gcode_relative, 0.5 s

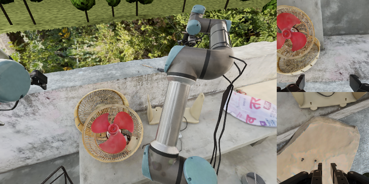R 793 -581 489, 27 -4 -96, 30 95 4, 20. L 374 307 600, 44 0 -90, -1 100 0, 88. Camera -121 -1 937, 74 -17 -65, -23 -97 0

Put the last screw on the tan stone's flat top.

T1 G91 G1 X0.4 Y168.2 Z-30.4 A2.0 B6.7 C5.3 S19.9
